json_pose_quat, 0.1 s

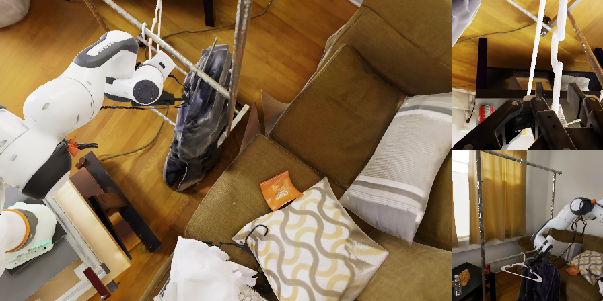R 620 221 300, 22 51 -83, -79 59 16, 31. Camera 547 -291 1524, 7 9 -99, 79 -62 0
{"arm": {"position": [0.620, 0.221, 0.300], "rotation": [0.217, -0.409, 0.865, 0.192], "gripper": 0.031}}

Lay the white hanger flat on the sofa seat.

{"arm": {"position": [0.621, 0.224, 0.298], "rotation": [0.218, -0.414, 0.864, 0.188], "gripper": 0.000}}
